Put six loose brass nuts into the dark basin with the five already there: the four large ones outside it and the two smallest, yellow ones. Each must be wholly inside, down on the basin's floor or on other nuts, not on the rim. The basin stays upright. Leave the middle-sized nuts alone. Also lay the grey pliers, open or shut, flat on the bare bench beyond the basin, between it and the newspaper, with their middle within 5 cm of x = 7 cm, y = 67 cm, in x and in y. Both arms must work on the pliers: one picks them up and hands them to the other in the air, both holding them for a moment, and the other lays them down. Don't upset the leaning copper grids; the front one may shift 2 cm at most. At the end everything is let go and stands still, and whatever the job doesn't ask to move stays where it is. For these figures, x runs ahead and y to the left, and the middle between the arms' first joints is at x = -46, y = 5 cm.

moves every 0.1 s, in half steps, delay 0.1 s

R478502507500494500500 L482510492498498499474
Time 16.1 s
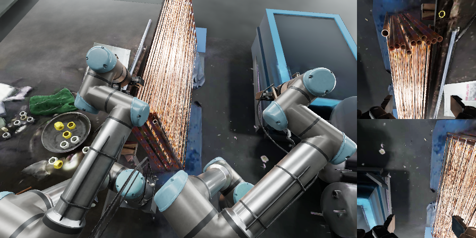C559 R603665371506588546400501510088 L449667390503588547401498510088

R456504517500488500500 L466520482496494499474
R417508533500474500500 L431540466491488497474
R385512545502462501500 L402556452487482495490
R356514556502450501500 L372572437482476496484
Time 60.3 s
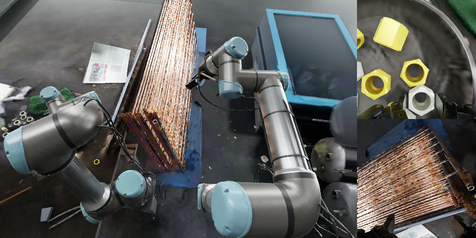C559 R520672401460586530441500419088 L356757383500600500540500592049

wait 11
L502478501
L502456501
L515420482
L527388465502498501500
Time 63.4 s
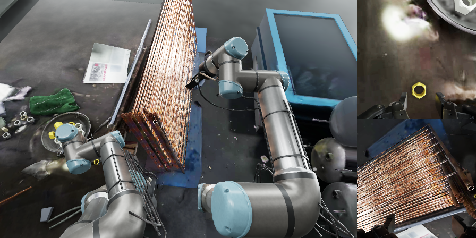C559 R520672401460586530441500419088 L395748330500600500521500598048

L501504498
L500502500
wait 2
L498516499
L498532499498498499500
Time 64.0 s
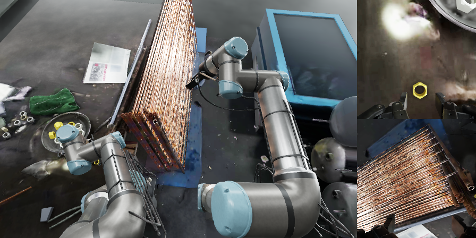C559 R520672401460586530441500419088 L395749329500600500521500598048

L496544499
L496550499
L496546499
L498542499
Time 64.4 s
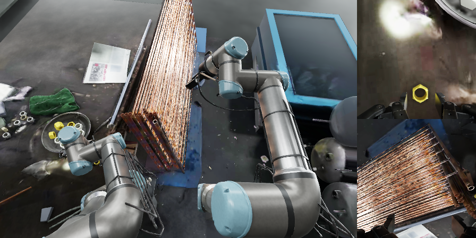C559 R520672401460586530441500419088 L395754329500600500521500598048

L498536499
L500530500
L500522500500498500460
L500514500500498500460
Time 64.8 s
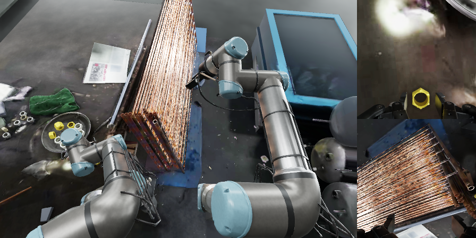C559 R520672401460586530441500419088 L395758329500600500521500598048

L500508500500498500460
hold
L500502500500500500463
L500500500500500500474
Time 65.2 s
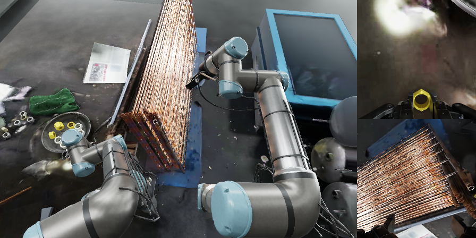C559 R520672401460586530441500419088 L395760330500600500520500598027

L501500498500500500474
L501500498500500500474
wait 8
L501478498
L501456498
L489414507500506500490
L477378518500514500490
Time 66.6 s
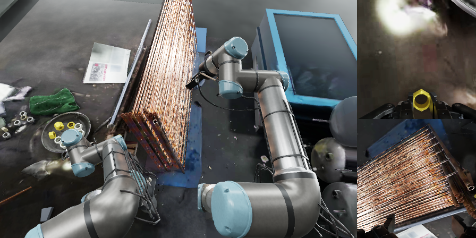C559 R520672401460586530441500419088 L395758329500600500520500598027

L437378548500528500490
L401390574500540500490
L366422600500552500490
L342452617500562500490
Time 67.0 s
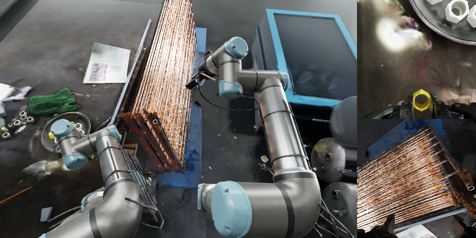C559 R520672401460586530441500419088 L389745334500600500529500596027

L328474627500568500490
L319486633502572501490
L315494633502572501490
L314498635500572500490
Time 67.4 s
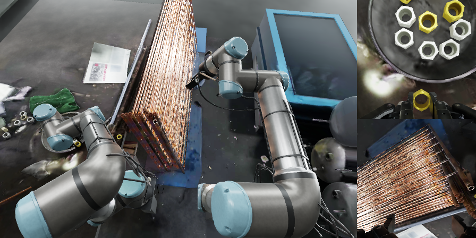C559 R520672401460586530441500419088 L370740349500600500554500584027

L317508634500570500490
L320518631500566500490
L350548609500558500490
L379574588500548500490
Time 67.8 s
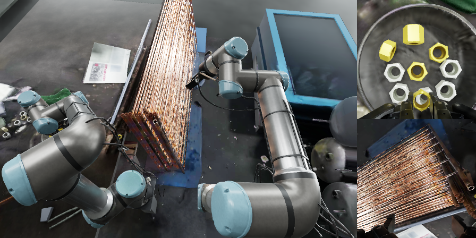C559 R520672401460586530441500419088 L348741365500600500576500565027

L417584558500532500490
L447584537500520500490
L469572521500512500490
L483560511
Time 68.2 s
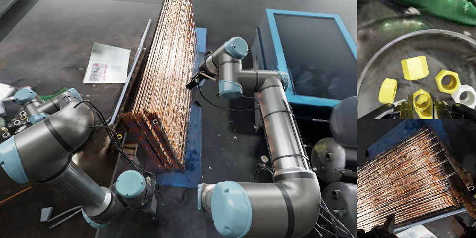C559 R520672401460586530441500419088 L337750373500600500585500553027

L490546505
L495538502
L498526499500500500514
L498516499500500500508
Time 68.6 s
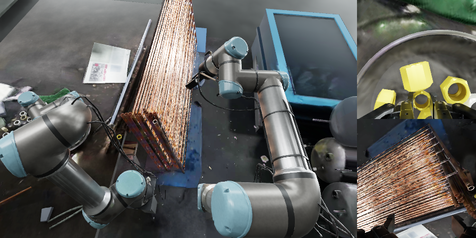C559 R520672401460586530441500419088 L335757374500600500586500551027

L498508499500500500508
L498502499500500500508
L499500497500500500508
hold
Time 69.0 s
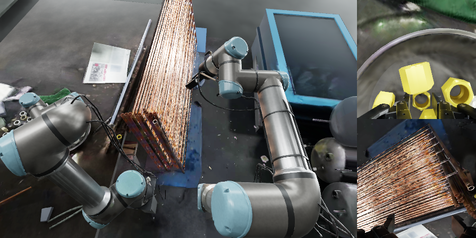C559 R520672401460586530441500419088 L335758374500600500586500551036

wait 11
L501480503
L501460503
L513422500500492500500
L525392500500484500500
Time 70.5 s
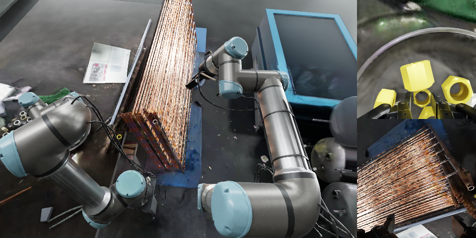C559 R520672401460586530441500419088 L335757374500600499586500551035

L565390495501462498514
L602400493499442496514
L630430490500426494514
L651458486501414492514
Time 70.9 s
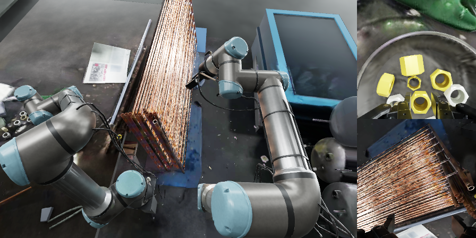C559 R520672401460586530441500419088 L341744374501600500579500562039

L655478485499408491506
L656490484499406491500
L654496483499404491500
L651500484499404491500
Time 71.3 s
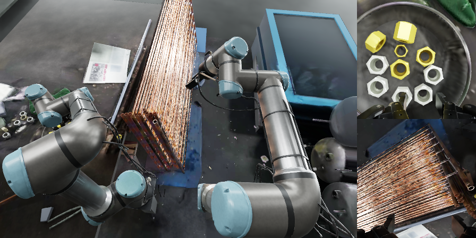C559 R520672401460586530441500419088 L360740372504600500551498586049

L651502484499404491500
L649502485499404491500
L649502485499404491500
L649502485499404491500
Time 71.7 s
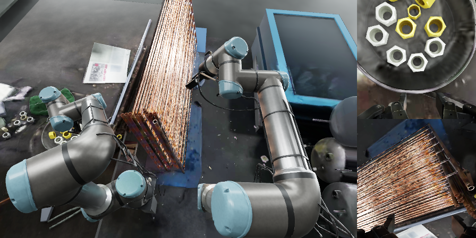C559 R520672401460586530441500419088 L378740370507600502513497599049

L653502487499404491500
L655502485501404492500
L659508487501406492500
L661512486501406492500
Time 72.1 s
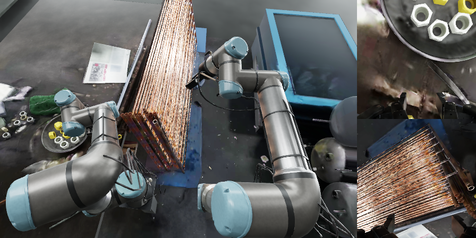C559 R520672401460586530441500419088 L396740368509599505473498596049

L643532490501416492500
L623548493500426494500
L585556498500446494500
L555556500499466496500
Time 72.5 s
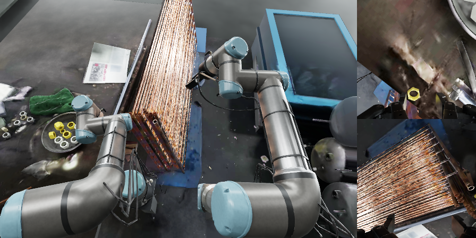C559 R520672401460586530441500419088 L412742367510599508443499582049

L532542500499480497500
L516528501498490499500
L508516501
L504508501
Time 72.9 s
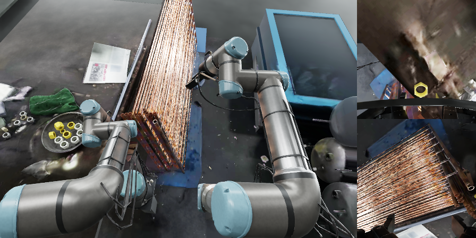C559 R520672401460586530441500419088 L418748367510599509432500573049

L502504501
hold
hold
hold
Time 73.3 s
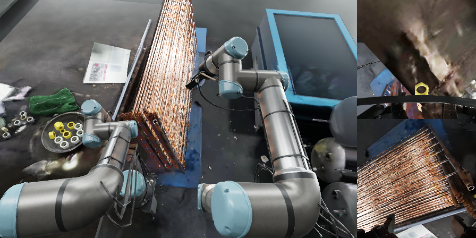C559 R520672401460586530441500419088 L419749367510599509431500573049

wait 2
L499516504501502498500
L500532506
L500542506
L500548506502504501500
L501546504
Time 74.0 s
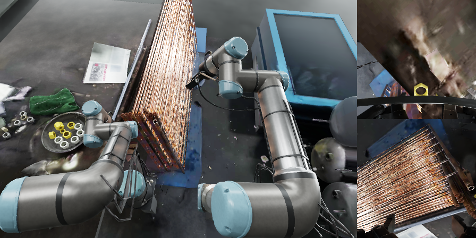C559 R520672401460586530441500419088 L419752368510599509432500573049

L502542505
L503536503
L503532503
L501522503500500500460
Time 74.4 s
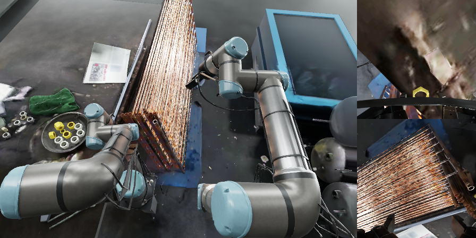C559 R520672401460586530441500419088 L419757368510599510433500574049

L502514501500500500460
L500508500500500500460
hold
L500502500500500500462
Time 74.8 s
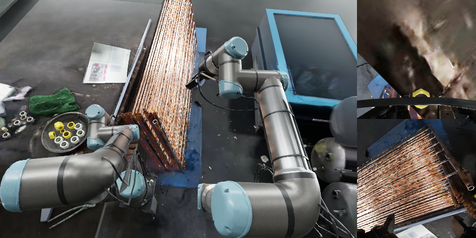C559 R520672401460586530441500419088 L419759369510599510433499574033

L500500500500500500475
L500500500498500499475
L500500500498500499475
hold
hold
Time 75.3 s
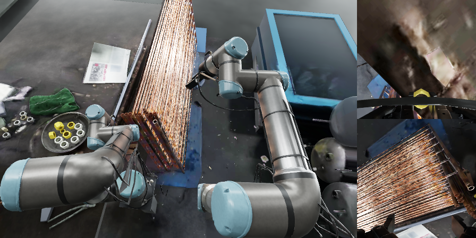C559 R520672401460586530441500419088 L419759369510599510433500574026

hold
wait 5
L497478497
L496456494
L484414490
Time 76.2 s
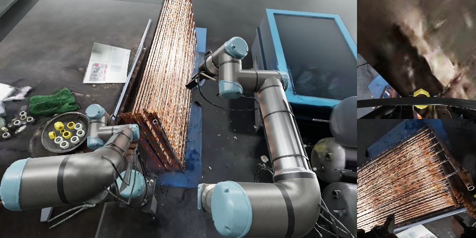C559 R520672401460586530441500419088 L419759369510599509433500574026

L474378489
L429370491
L389372491
L345404496
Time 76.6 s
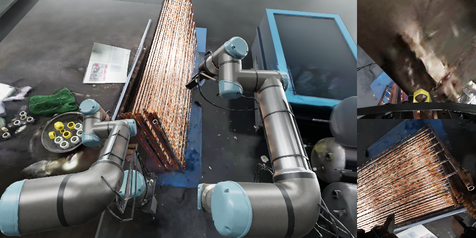C559 R520672401460586530441500419088 L416747368510599509433500574026

L312436499
L293462501
L281480503
L275490503
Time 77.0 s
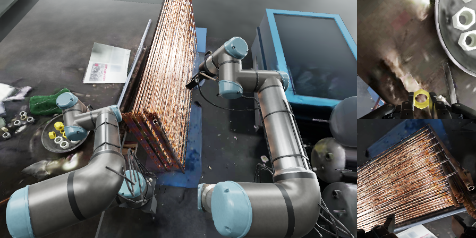C559 R520672401460586530441500419088 L395738368510599509433500574026

L272496504
L273502503
L275508503
L305532503
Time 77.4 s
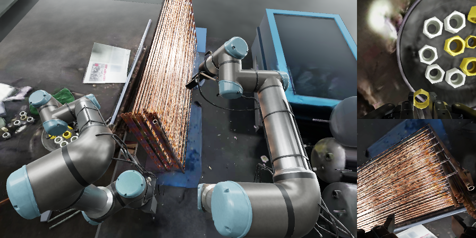C559 R520672401460586530441500419088 L368737369510599509433500574026

L334554502
L382568500
L420572500
L454566499
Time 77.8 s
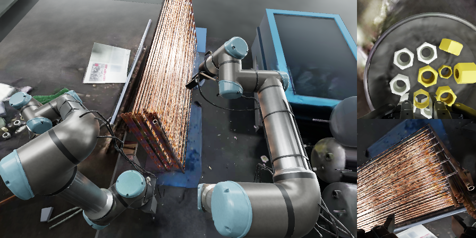C559 R520672401460586530441500419088 L349742369510599509433500574026

L475558500
L485546499
L494538500
L496526499500500500514
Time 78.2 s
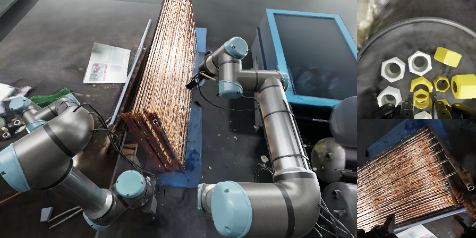C559 R520672401460586530441500419088 L344749369510599509433500574026

L498518499500500500508
L499510497500500500508
L499506497500500500508
L499502497500500500508
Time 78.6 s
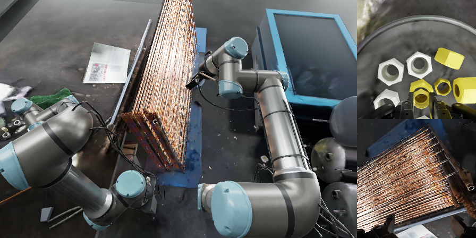C559 R520672401460586530441500419088 L344752369510599509433500574032

hold
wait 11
L499478497
L496454494
L504428459503500499530
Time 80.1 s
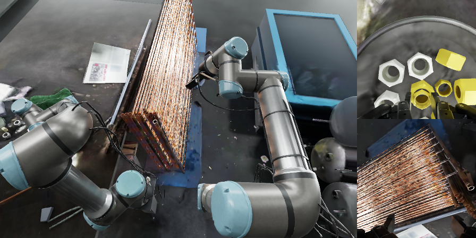C559 R520672401460586530441500419088 L344753369510599509433500574034

L510408427503502499530
L527422378503504497530
L542442339504506495530
L555466309504508495520
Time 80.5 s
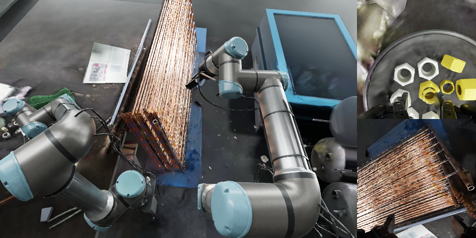C559 R520672401460586530441500419088 L345743361511599509433500575052

L562482293506510494500
L567492286506512494500
L568498282507512492500
L570500283507514492500
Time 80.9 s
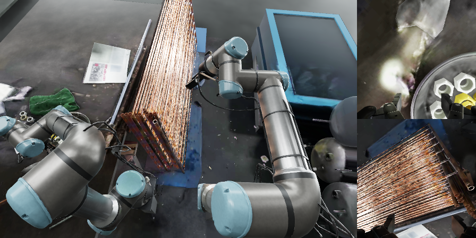C559 R520672401460586530441500419088 L351740337514598511436501577064

L571500281507514492500
L571500281507514492500
L571500281507514492500
L573500282507514492500
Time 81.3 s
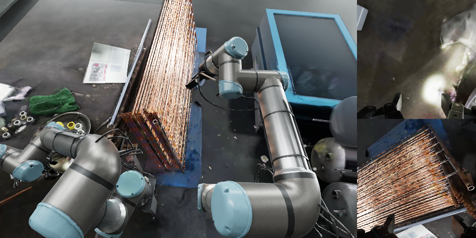C559 R520672401460586530441500419088 L359740311518598512441501581064

L573500282507512492500
L573506288506512494500
L571512294506512494500
L566534332504510493500
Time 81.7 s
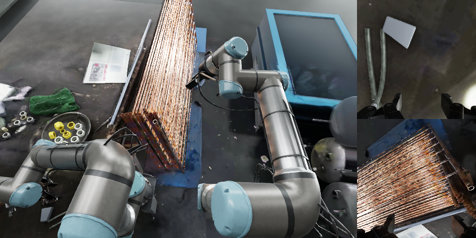C559 R520672401460586530441500419088 L367740285522597514445500584064

L562554367504508495500
L550562416503506497500
L537562454
L523546476
